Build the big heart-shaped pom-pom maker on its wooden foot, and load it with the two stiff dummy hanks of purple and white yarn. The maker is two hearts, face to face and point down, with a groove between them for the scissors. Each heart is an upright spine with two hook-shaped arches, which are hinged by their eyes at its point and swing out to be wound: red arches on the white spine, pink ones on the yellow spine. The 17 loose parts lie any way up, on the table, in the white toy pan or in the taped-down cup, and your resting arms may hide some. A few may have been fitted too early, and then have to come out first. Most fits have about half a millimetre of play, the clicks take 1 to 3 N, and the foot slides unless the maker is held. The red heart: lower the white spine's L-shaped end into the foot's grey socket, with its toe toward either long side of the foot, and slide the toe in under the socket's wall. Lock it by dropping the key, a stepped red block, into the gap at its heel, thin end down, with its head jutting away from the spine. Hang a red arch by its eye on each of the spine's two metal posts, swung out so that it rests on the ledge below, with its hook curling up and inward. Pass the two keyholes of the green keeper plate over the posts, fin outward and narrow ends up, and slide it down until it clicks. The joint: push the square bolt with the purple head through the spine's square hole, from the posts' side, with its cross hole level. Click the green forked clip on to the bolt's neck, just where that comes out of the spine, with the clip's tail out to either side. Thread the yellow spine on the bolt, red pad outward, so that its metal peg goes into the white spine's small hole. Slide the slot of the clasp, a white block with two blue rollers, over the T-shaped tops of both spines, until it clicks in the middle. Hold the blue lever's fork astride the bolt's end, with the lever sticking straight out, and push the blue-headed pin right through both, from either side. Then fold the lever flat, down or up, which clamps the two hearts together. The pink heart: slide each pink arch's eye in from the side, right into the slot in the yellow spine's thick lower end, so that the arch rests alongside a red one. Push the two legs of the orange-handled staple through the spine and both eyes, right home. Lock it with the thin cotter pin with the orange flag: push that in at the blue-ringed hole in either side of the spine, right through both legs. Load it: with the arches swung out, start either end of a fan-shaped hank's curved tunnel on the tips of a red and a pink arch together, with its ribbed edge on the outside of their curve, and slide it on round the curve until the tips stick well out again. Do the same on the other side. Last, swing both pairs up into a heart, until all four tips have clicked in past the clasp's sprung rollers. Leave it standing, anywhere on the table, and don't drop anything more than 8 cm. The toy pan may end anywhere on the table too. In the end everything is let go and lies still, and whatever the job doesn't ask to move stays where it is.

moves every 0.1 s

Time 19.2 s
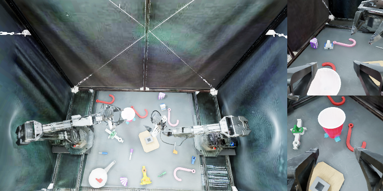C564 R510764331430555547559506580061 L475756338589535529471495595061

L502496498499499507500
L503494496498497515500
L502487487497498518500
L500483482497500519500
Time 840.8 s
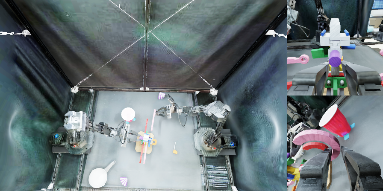C564 R524784352402519498511569571014 L502777304598503482518499598019

R490516497499499499490
R492510495
R492505493
R492503490501499500490
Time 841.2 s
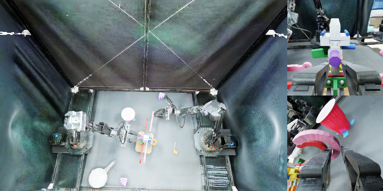C564 R521787350402520497512570571014 L502777304598503482518499598019

R494503491
R495503492
R496504491
R497505490
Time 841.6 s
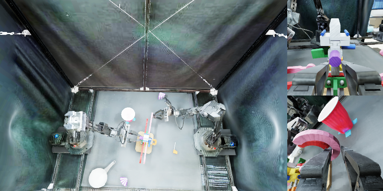C564 R519788348402520497511569571014 L502777304598503482518499598019

R497505492
R498505494
R499503497
R500502498
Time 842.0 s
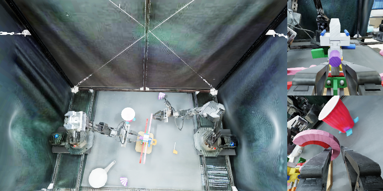C564 R519788346402520497512569571014 L502777304598503482518499598019

R500502498
R500502498
R500502498
R500502498
R500503498
R500502498
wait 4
R499502497499500500490
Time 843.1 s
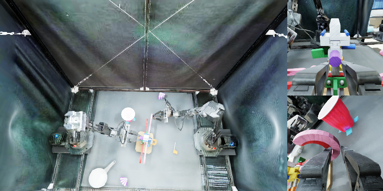C564 R519789346402520497512569571014 L502777304598503482518499598019

R498505495498499500490
R498506495
R497505496498500501490
R497505496498500501490
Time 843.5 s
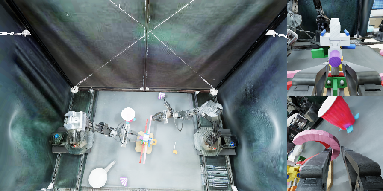C564 R518791344402520496511571569014 L502777304598503482518499598019

R496504497498500501490
R497502498
R498502498
R498501498
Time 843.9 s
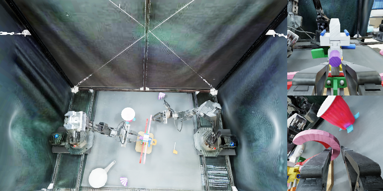C564 R518791344402519496511572568014 L502777304598503482518499598019

R499501498
R499500498
R498500498
R498501498
R498501498
R498500498
R499501498
R498501498
R499501498
R499501498
R498500498499499501490
R496499497498499501490
R497499498
R497499499
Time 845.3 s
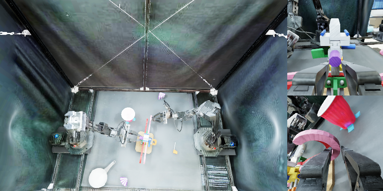C564 R518792344402519496511574567014 L502777304598503482518499598019

R498499500
R498499500
R498498500
R498499500
R498499500
R498499500
R498499500
R498499500
R498499500
R498499501
hold
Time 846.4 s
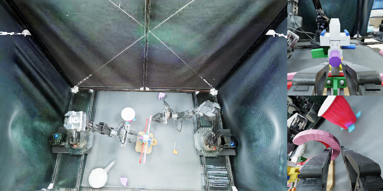C564 R517792343402518495510574567014 L502777304598503482518499598019

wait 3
R500499501
R500498500499500500490
R500498501
R500498500
R500497501
